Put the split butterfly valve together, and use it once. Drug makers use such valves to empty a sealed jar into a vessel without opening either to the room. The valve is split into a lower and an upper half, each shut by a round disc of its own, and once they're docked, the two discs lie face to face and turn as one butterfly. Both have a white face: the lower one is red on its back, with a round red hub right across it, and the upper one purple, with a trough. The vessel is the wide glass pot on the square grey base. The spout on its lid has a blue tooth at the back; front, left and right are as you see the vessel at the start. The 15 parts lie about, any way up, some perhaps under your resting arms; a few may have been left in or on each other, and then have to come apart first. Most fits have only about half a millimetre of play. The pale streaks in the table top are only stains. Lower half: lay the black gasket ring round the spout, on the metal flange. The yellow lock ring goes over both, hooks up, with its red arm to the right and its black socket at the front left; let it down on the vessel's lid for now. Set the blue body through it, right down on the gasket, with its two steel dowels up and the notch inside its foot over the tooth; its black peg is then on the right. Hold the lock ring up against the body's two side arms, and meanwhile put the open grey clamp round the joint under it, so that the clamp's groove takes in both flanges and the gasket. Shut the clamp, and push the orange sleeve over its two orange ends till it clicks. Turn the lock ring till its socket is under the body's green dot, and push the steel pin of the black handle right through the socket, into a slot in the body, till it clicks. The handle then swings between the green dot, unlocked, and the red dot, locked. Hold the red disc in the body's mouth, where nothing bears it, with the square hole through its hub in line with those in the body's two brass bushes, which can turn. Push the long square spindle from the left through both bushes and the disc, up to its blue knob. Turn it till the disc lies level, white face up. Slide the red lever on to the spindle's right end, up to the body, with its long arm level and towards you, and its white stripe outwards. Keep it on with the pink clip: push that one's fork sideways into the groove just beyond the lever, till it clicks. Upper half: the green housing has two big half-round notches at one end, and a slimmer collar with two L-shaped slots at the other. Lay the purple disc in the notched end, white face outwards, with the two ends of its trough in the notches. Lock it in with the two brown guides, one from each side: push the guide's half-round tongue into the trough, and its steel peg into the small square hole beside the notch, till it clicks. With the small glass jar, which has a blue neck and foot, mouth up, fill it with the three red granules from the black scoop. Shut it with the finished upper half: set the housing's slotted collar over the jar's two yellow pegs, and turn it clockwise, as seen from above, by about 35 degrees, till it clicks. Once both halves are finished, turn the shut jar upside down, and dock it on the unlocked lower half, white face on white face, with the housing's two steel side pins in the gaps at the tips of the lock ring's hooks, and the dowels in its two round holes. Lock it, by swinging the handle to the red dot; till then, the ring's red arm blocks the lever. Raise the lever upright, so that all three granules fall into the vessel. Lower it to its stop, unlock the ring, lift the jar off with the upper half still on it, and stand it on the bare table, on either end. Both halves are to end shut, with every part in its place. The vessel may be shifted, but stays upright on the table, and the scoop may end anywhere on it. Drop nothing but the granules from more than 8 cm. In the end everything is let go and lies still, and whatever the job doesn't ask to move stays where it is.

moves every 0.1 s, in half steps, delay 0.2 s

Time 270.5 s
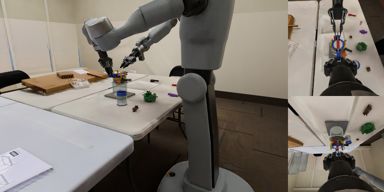C517 R462545564451547427582499443023e572452621 L448554543524593529582497443018e462494438

L499504496
L499504496
L501504496
L501504496
L499504496
L499504496
L501504496
L501504496
L499504496
L499504496
L501504496
L501504496
L499504496
L499504496
L501504496
L501504496
L499504496
L499504496
L501504496
L501504496
L499504496
L499504496
L501504496
R508494512500500500517 L501504496
R514488521500500500517 L499504496
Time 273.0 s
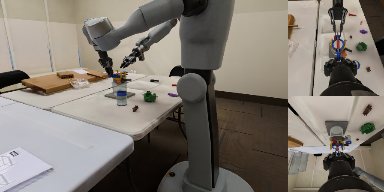C517 R462545564451547427582499443023e572452621 L448554543524593529582497443018e462494438

R514486523502500500511 L499504496
R513486517 L501504496
R510488512 L501504496
R510492512 L499504496
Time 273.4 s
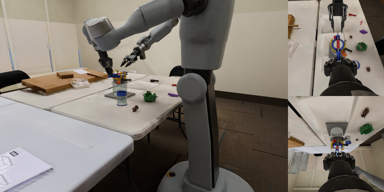C517 R464542567450548427582499443039e575451621 L448554543524593529582497443018e462494438

R508494512 L499504496
R508494512 L501504496
R508494512 L501504496
R506496509 L499504496
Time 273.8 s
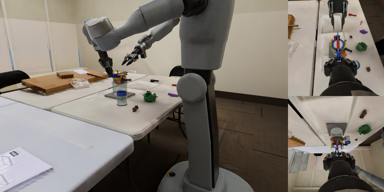C517 R466541569451548427583499444039e577450622 L448554543524593529582497443018e462494438

R503498505 L499504496
L501504496
L501504496
L499504496
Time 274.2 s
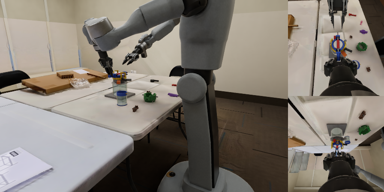C517 R467540571451548427582499443039e579449622 L448554543524593529582497443018e462494438

L499504496
L501504496
L501504496
L499504496
L499504496
L501504496
L501504496
L499504496
L499504496
L501504496
L501504496
L499504496
L499504496
L501504496
L501504496
L499504496
L499504496
L501504496
L501504496
L499504496
L499504496
R497500506498504500500e502500500 L501504496
R491500525498514498500e510494502 L501504496
R483500556499528494500e520486502 L499504496
R482500584500542490500e530476502 L499504496
R487506609501552486500e540472504 L501504496
R503516631500560482500e549470501 L501504496
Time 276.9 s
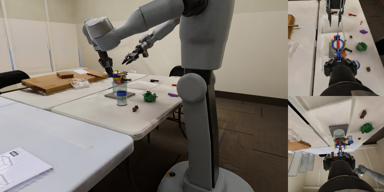C517 R464540579442549435573496432039e581447623 L448554543524593529582497443018e462494438

R523526653500570480500e555468501 L499504496
R553538665501574474500e564468498 L499504496
R590550664498574467500e568470497 L501504496
R625560655497576465500e570474495 L501504496
